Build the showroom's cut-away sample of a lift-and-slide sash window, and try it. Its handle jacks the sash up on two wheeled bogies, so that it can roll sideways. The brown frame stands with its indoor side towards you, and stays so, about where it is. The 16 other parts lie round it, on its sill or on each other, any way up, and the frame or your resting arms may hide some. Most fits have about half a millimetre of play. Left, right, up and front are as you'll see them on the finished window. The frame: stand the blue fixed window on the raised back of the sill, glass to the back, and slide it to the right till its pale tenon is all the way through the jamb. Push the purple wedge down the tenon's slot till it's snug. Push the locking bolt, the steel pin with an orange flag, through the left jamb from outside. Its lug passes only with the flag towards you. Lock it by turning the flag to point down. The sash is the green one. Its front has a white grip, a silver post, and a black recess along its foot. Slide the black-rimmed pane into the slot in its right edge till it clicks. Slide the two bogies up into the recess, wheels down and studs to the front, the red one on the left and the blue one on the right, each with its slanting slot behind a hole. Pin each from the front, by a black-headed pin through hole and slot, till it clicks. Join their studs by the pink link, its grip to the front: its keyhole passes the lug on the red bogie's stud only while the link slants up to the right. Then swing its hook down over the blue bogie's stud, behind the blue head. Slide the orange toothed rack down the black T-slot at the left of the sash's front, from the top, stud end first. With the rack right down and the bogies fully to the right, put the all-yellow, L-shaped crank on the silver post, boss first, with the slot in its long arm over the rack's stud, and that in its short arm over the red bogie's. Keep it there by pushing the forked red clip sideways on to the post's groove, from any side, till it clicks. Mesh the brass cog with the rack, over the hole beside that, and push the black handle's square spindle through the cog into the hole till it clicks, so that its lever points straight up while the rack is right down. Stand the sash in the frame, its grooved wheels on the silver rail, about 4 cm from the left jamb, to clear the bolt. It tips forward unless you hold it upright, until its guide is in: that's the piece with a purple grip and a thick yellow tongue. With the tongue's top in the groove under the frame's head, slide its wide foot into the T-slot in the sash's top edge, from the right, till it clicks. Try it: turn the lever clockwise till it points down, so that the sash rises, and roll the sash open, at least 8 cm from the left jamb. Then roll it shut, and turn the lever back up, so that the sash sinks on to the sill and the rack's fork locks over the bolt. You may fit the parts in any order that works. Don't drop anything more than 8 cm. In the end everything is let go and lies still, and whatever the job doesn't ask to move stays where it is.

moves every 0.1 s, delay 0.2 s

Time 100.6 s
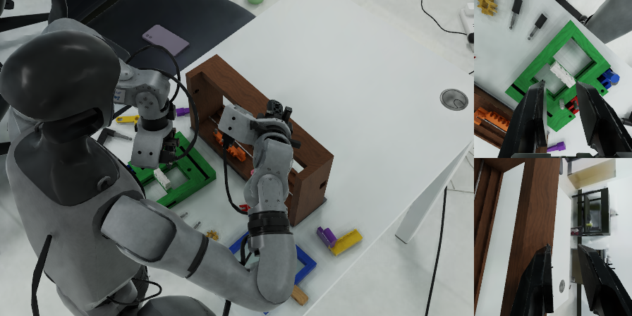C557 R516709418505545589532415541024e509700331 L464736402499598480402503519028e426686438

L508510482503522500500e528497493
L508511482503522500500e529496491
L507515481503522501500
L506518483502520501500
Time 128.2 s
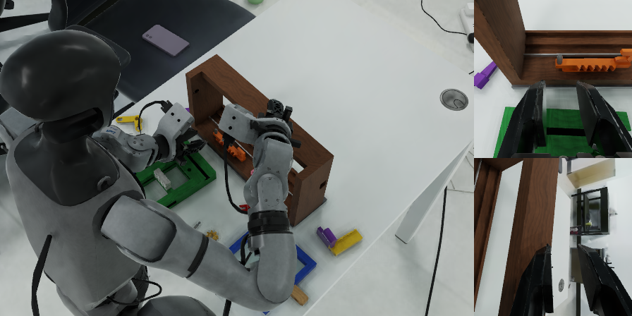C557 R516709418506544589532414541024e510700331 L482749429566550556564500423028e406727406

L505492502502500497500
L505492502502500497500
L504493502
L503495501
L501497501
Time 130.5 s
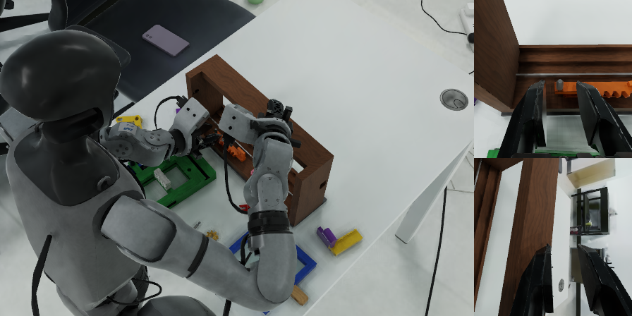C557 R516709418506544589532414541024e510700331 L489752435567548557564500423028e412727408

L500500503
L500499503501499500471
L500499502501499500471
L500500502500499500486
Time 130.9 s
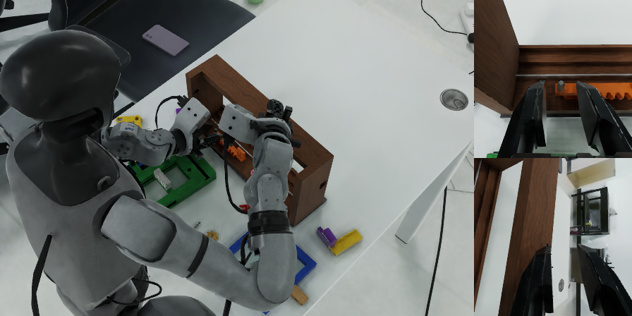C557 R516709418506544589532414541024e510700331 L490752436567548557564500423021e413727408

L500500501500500500494
L500500501500500499494
L500500500500500499494
hold
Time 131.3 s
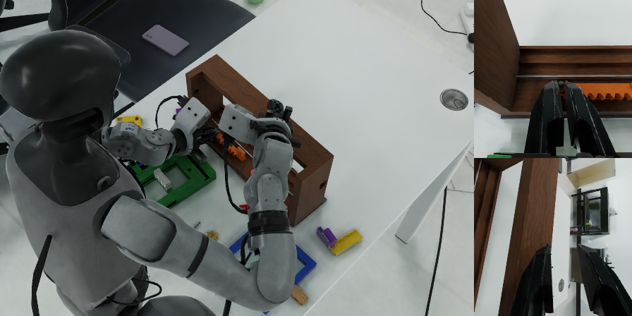C557 R516709418506544589532414541024e510700331 L490752436567548557565500424006e413727408

hold
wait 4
R498499491500501503493 L500489500
R495498483501502506493 L500478500
R491499478502504510500 L503476499502504498494
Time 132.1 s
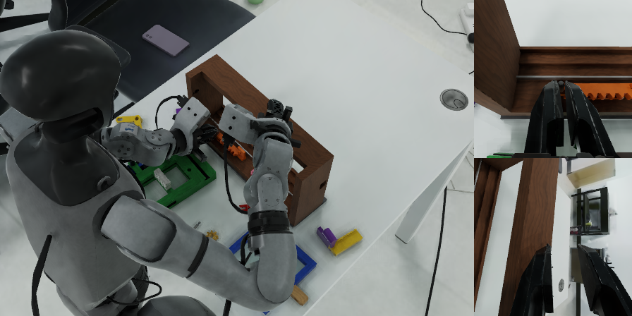C557 R516709417506544589532414540023e509700330 L490752436567547557565500424006e413727408

R489500479503505511500 L505480497505508496494
R487503478503505513500 L506485495507511495494
R487506477503506514500 L507484492508512493494
R484509475504507517500 L507484489509513493494
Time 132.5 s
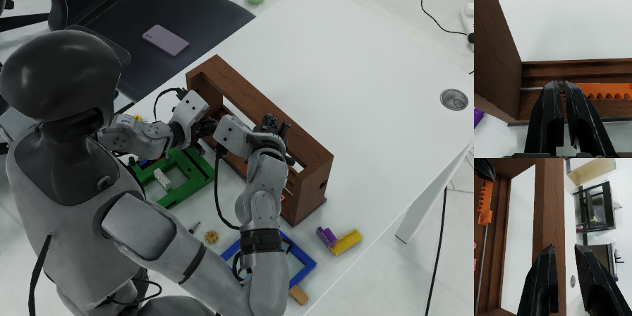C557 R513710410505544590543418537018e506702323 L491745435571544555560501420006e412726410

R481512473504508519500 L507483486509515493494
R479514473504508520500 L506482482509517493494
R479515474505507520500 L505483479509518493494
R478516476505507520500 L504484475509520493494
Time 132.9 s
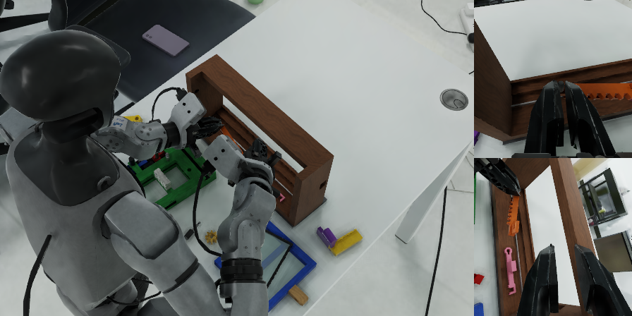C557 R508716400505542591564428529018e496705313 L493740431583533545546506411006e408724413

R478516478505506519500 L503485473508520494494
R483509487504503513500 L501489481506513496494
R484509489503503512500 L500491482505512497494
R485513489502504513500 L499493483504512497494
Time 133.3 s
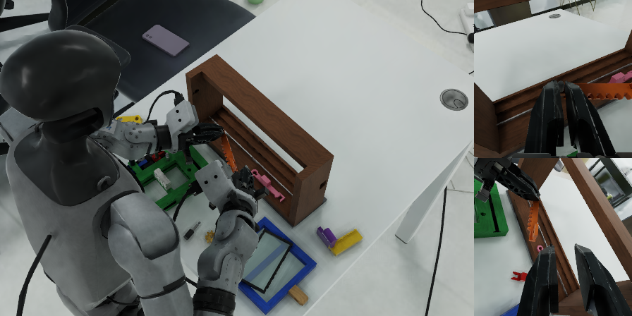C557 R501722392506538592580443518018e483707305 L494736423593523527525512404006e404721415

R484516488502504514500 L498493482504512498494e492497499
R486511493502502511500 L499494487503508498494e495499497
R487510496502501510500 L499495495502503498494
R487511498501501509500 L500497501
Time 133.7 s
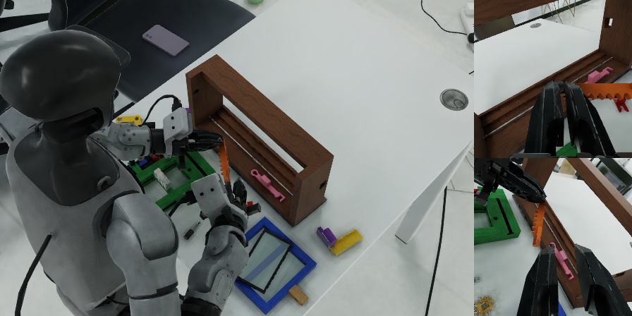C557 R498726388507535593587452511018e476707302 L493734416597520514511516402006e402720416

R487512498501501509500 L499498502
R488511498500501508500 L500498503
R489509498500501508500 L500498503
R489508499500501507500 L500499503
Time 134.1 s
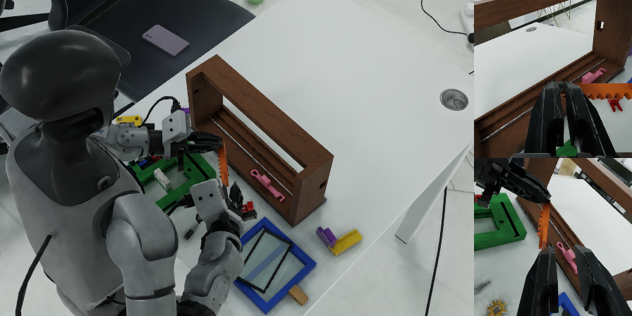C557 R497728388507533594590458508018e474707302 L493734415597519512509517402006e401720416

R489508499500500507500
R489508498500500506500
R489508498500500506500
R490506498500500505500
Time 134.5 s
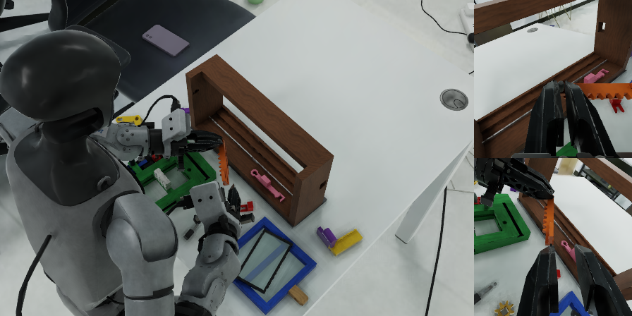C557 R496731388508533594592462506018e472708302 L493733416598518513510517402006e401720416

R491504499500499504500
R491503499500499504500
R491502499500499504500
R491502499500499504500
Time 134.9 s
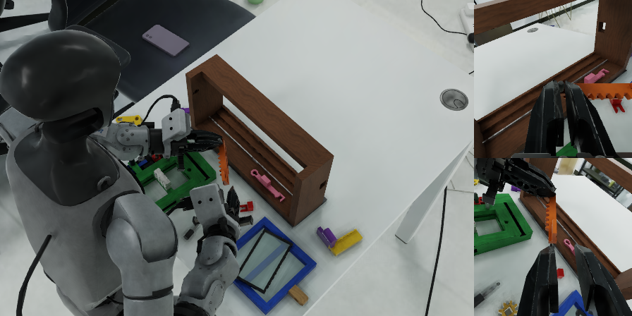C557 R495732388508533594593464505018e472708302 L493733416597518513510517402006e401720416

R491502499500499503500
R493501499
R496500500
R498499500
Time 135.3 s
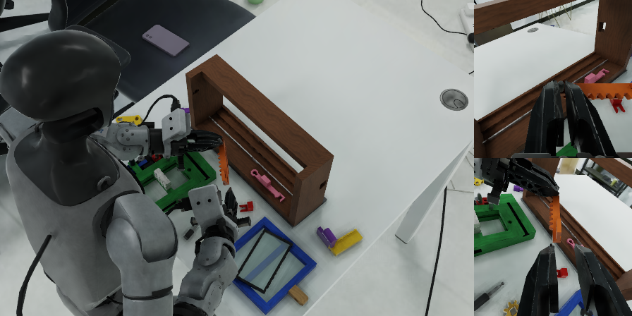C557 R494732388507533594594466505018e471708302 L493733416597518513510517402006e401720416

hold
hold
hold
hold
